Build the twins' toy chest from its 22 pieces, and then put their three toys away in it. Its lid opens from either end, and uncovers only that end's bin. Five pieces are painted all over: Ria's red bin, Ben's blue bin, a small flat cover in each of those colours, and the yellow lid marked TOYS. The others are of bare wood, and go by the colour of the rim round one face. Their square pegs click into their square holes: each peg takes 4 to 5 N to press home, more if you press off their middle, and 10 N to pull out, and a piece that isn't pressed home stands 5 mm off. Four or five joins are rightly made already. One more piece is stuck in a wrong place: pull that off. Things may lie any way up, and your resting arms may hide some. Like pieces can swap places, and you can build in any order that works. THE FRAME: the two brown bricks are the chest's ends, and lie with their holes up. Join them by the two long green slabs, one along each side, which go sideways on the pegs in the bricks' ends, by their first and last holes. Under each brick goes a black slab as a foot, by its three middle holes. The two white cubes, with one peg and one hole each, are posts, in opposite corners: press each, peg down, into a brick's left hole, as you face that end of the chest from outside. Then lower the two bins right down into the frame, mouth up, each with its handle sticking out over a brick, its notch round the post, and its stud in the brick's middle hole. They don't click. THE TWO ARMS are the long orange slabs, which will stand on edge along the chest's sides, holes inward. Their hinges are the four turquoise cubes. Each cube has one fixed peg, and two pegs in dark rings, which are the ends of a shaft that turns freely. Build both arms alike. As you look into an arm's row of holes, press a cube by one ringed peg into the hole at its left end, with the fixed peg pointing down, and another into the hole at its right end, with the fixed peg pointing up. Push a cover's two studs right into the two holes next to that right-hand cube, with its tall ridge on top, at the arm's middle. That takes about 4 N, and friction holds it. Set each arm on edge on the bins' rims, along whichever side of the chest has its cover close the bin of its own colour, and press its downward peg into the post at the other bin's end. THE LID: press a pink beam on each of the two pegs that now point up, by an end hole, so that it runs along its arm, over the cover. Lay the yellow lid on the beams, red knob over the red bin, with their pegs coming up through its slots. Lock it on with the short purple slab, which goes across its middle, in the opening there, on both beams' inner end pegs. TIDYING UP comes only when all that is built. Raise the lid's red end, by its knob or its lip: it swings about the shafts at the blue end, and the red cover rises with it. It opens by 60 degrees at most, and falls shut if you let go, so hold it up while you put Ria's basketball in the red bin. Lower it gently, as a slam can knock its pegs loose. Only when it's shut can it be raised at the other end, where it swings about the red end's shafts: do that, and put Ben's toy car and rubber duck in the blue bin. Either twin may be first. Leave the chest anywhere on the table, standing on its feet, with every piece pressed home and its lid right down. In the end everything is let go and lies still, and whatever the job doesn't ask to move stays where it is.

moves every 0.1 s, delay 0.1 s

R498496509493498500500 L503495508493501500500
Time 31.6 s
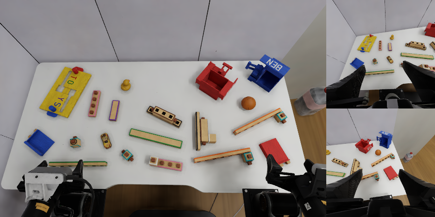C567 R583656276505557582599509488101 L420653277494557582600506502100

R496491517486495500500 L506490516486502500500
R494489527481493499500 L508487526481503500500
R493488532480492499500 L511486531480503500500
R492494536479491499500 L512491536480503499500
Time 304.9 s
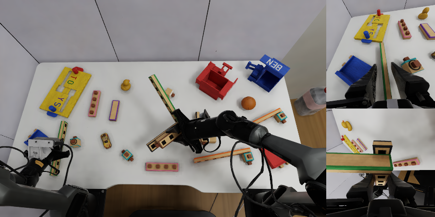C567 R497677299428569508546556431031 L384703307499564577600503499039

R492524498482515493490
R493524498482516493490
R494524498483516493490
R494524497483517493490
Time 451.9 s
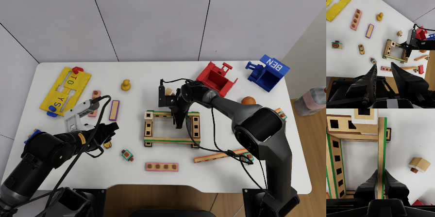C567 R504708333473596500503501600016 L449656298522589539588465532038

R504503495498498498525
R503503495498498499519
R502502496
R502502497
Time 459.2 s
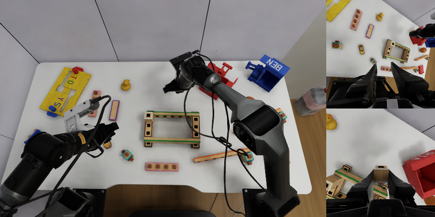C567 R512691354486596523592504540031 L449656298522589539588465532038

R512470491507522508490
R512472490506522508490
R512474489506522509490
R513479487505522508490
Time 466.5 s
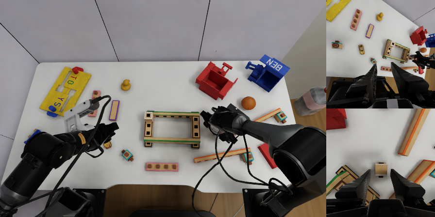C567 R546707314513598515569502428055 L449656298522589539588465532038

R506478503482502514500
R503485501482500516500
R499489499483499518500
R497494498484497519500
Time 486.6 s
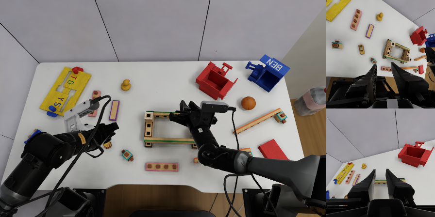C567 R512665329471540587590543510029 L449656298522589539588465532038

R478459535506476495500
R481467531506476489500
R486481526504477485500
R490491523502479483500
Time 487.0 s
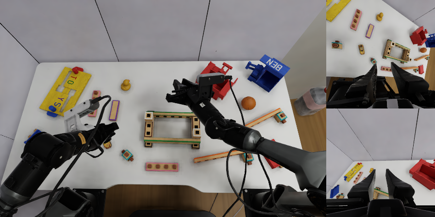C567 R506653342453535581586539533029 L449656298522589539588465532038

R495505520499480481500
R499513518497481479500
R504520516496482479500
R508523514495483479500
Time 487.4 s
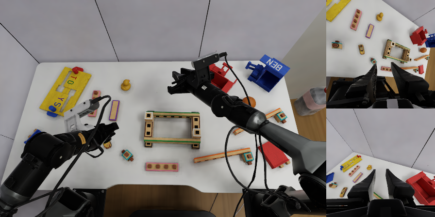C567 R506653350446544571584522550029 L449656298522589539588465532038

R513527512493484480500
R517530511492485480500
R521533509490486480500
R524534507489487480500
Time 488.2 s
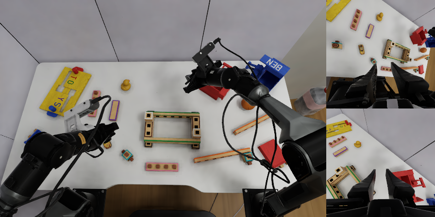C567 R520671357454574549573501568029 L449656298522589539588465532038

R525524499490493488500
R528525498488493488500
R526523498489494489500
R529523496488494489500
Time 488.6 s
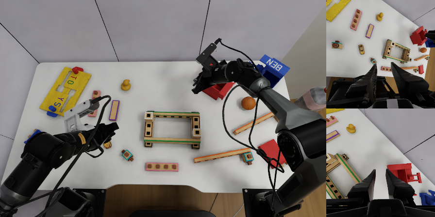C567 R529679358461584538569499573029 L449656298522589539588465532038

R529522495488495490500
R527519494488495491500
R521515494490496493500
R516511494492497494500
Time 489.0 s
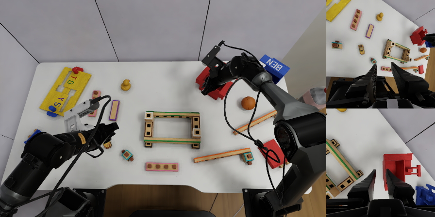C567 R539685357470592527566499575029 L449656298522589539588465532038

R514509495493497495500
R512507495494498496500
R510506496494498497500
R509505496495498498500
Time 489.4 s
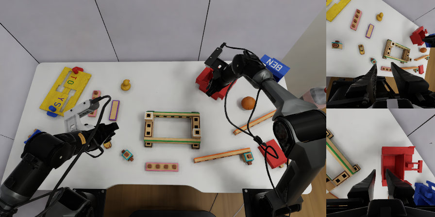C567 R544688356475594521565500576029 L449656298522589539588465532038

R508505496495498498500
R507505495495498498500
R507504496495498498500
R506503496496498498500
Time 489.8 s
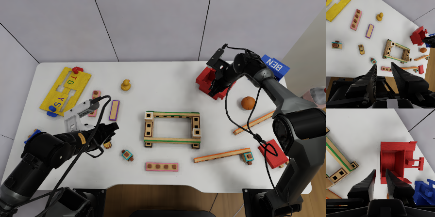C567 R547690356477596518564501577029 L449656298522589539588465532038

R503501497497499499500
R501500497
R500500497
R499499497
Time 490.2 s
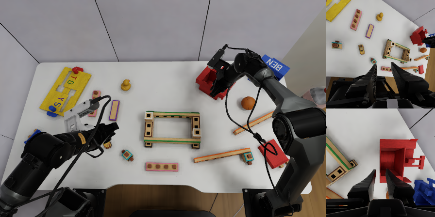C567 R548691356478596517564501577029 L449656298522589539588465532038

R499499497
R499500497
R500500497
R499499497
R499499497
R499499497
R499500497
R499500497
R499499498
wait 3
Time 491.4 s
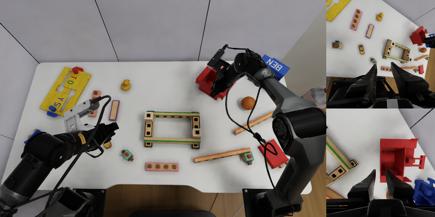C567 R548691355478596516564502577029 L449656298522589539588465532038

hold
hold
hold
hold
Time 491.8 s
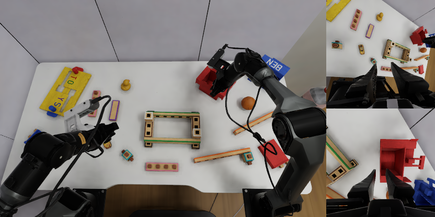C567 R548690355478596516564502577029 L449656298522589539588465532038

hold
hold
hold
R499509502
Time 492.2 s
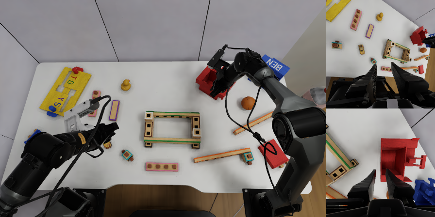C567 R548690355478597515563503577029 L449656298522589539588465532038

R498516503
R497519504
R496518505
R497512504
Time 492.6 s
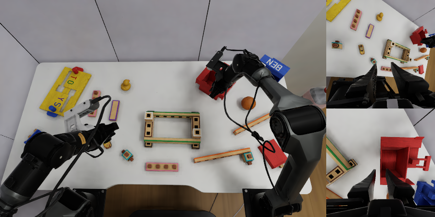C567 R548694356479597514563503577029 L449656298522589539588465532038

R497511502
R496510502
R496511502
R495511501
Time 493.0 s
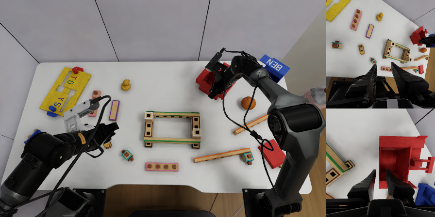C567 R548698357479597514563502577029 L449656298522589539588465532038

R495511501
R495510501
R495507500500499501472
R496504500500499501472
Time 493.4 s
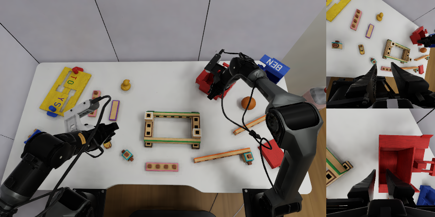C567 R548700357479597514563502577022 L449656298522589539588465532038

R496502499501500501486
R497502500
R497502500
R497502500
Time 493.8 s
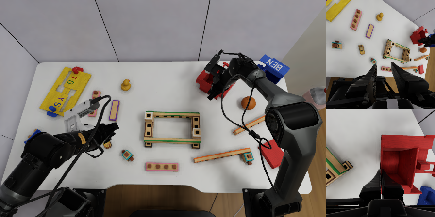C567 R547701357479597514562502578003 L449656298522589539588465532038

R497502500
R497502500
R497502500
R497502500
R497501500
R497501500
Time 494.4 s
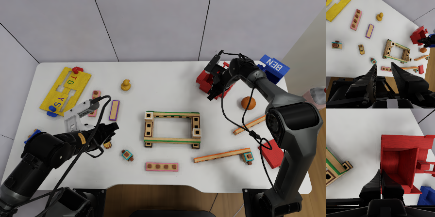C567 R548701357479597514563502578003 L449656298522589539588465532038

R498501501
R498501501
R494487499499501501498
R489473496498502501498
R477469491497507500498
R469466489498510500498
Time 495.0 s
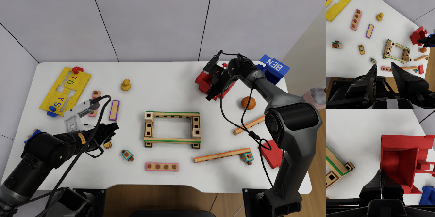C567 R545700355479597512565505576003 L449656298522589539588465532038

R468466491500512499498
R469465491501513499498
R470465491502514499498
R473466491502513500498
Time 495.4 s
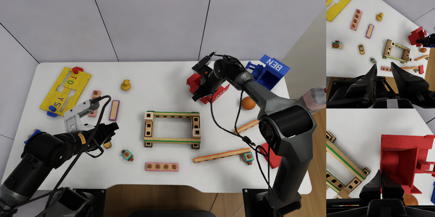C567 R533694349481598510574507567003 L449656298522589539588465532038

R472465490503514500498
R472464488503515500498
R474465489503514500498
R475465487504515500498
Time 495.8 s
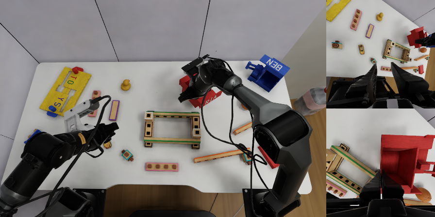C567 R522688343483598513584507554003 L449656298522589539588465532038

R475465485504516501498
R479467486504515500498
R479469483504516501498
R479470479504517501498
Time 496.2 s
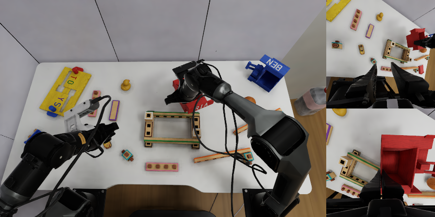C567 R512683336485598516592507539003 L449656298522589539588465532038

R484472482504515500498
R485475478503516500498
R487477476503517499498
R490478480503515499498
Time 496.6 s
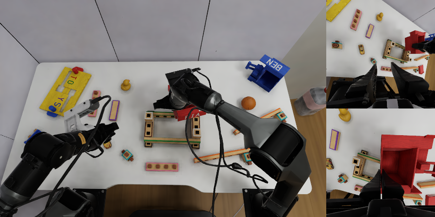C567 R504679327488597519597508524003 L449656298522589539588465532038

R495482480503515499498
R499486482503513498498
R502488484503512497498
R504490487503510497498
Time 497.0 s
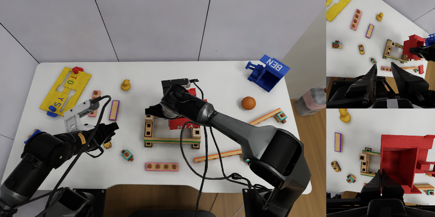C567 R498678319491597522599508509003 L449656298522589539588465532038

R506489493503507497498
R508490496503505497498
R509491498502504497498
R509493497502504497498
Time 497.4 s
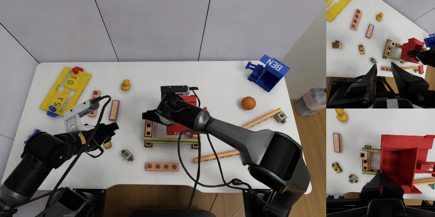C567 R497679314493597523600507501003 L449656298522589539588465532038

R508494497502504497498
R508494497503504497498
R508494498503504497498
R508492501503502497498
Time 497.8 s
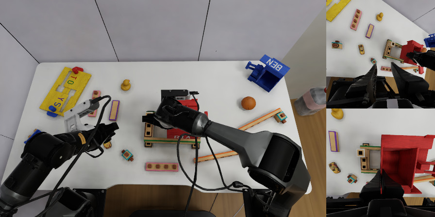C567 R497680312496597522600505498003 L449656298522589539588465532038

R508489503503501498498
R507488505503501498498
R507488505503501498498
R507488505503500498498
R507488506503500498498
R507488506503500498498
R507488506503500498498
R506488506503500499498
R506488506503501499498
R507488506503501498498
R508488505503501498498
R507488505503500498498
R506488506503500498498
R507488505503500498498
R507488506503500498498
R506488506503500499498
R507488506503500499498
R507488506503501499498
R507488505502501498498
R507488505502501498498
R507488506503501498498
R506488506503501499498
R506487506503500499498
R506487506503500499498
R507488506503500498498
R508491505502501498498
R509493505502501498498
R510496505502501498498
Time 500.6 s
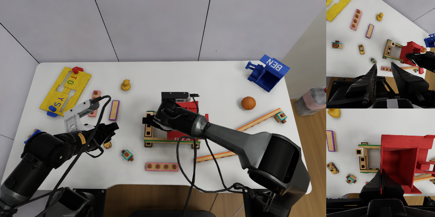C567 R498681311497597522600504496003 L449656298522589539588465532038

R511498505502501498498
R510498506
R509495507
R507492508503501499498
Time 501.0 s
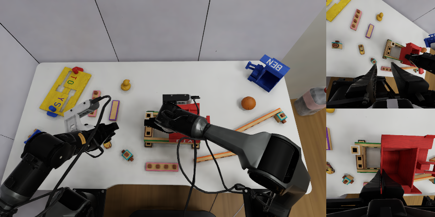C567 R499684309499598521600502497003 L449656298522589539588465532038

R507490509503501499498
R506489509503501499498
R506489509503501499498
R506490508503501499498
R506493508503501499498
R507495508503501499498
R507498508503501499498
